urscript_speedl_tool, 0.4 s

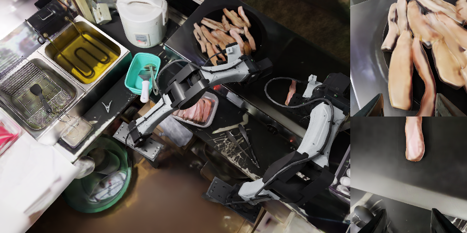R 456 771 305, 13 93 34, 93 0 -36, 41. L 210 818 540, -30 53 79, 93 -3 37, 48. Camera 1007, 0 94 33, 100 0 0

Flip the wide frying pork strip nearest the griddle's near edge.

speedl(in_tool([-0.001, 0.000, 0.000, 0.00, 0.00, 0.00]), a=5) # right
rq_move(146) # right
speedl(in_tool([-0.045, -0.029, 0.077, -0.04, -0.01, 0.04]), a=5) # left
rq_move(130) # left
